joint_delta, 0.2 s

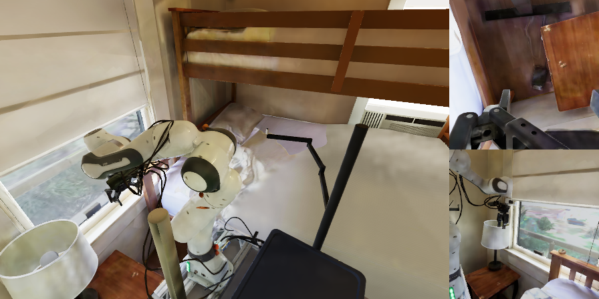R joints 2 -32 14 -143 3 103 19, 327 87 588, -14 -10 -98, 9 99 -11, 88. Camera -412 395 1276, 49 -69 -53, -82 -58 0

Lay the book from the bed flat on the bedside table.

R475498477490487513497500
